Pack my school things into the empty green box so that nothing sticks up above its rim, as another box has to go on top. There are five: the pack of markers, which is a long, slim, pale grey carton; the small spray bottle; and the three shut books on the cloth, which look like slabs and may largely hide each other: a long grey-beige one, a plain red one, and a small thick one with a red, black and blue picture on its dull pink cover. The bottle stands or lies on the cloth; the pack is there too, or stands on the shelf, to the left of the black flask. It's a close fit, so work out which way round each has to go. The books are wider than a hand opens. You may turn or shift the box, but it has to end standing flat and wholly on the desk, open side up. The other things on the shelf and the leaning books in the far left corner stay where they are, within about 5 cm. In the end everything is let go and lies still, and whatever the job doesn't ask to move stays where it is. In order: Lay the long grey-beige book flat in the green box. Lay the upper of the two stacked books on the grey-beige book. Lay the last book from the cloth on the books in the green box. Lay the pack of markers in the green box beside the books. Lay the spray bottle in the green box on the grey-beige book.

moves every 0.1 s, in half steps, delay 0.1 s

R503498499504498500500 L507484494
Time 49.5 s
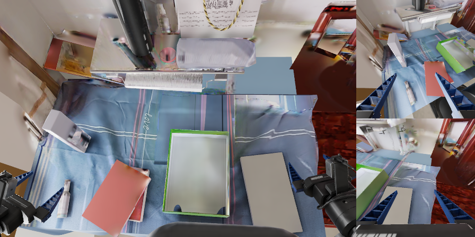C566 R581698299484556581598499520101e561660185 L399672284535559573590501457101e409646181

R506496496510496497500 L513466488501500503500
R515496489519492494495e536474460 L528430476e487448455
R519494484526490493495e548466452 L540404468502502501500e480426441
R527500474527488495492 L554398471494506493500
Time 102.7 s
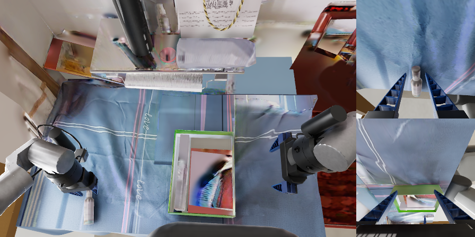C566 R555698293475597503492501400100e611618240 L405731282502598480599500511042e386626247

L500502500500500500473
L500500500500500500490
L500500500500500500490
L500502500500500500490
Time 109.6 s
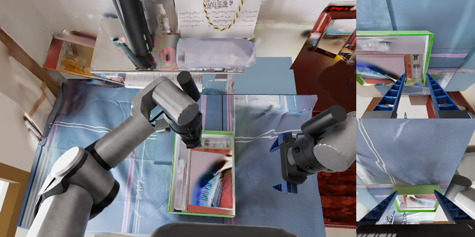C566 R555698293475597503492501400100e611618240 L505705323521598498506500600059e442635278

L497440503501500498534
L499462502503500499519
L496484499500500500507
L500494500
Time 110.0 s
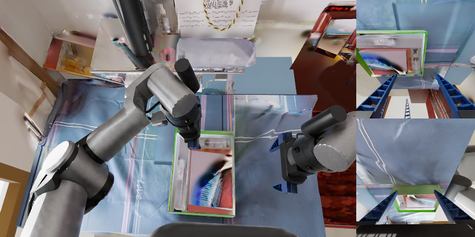C566 R555698293475597503492501400100e611618240 L504694324521598499506500600099e440631280

hold
hold
hold
hold
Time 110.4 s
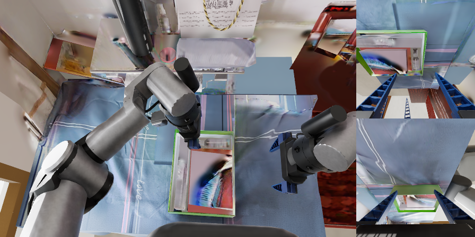C566 R555698293475597503492501400100e611618240 L504693324522598499506500600099e440631280

hold
hold
hold
hold
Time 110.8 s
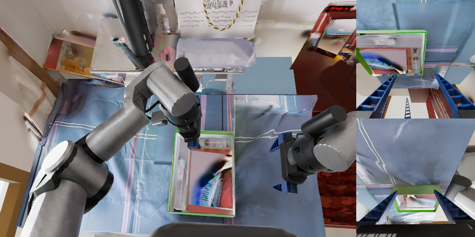C566 R555698293475597503492501400100e611618240 L504693324522598499507500600099e440631280

hold
hold
hold
hold
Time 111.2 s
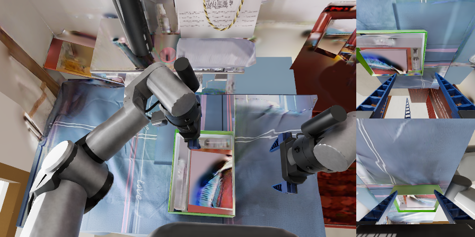C566 R555698293475597503492501400100e611618240 L504693324522598499507500600099e440631280

hold
hold
hold
hold
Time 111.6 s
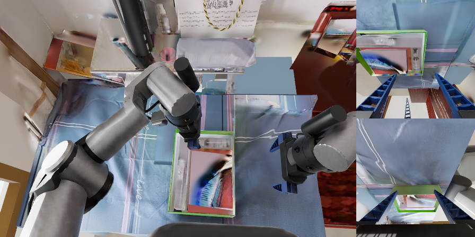C566 R555698293475597503492501400100e611618240 L504693324522598499507500600099e440631280

done
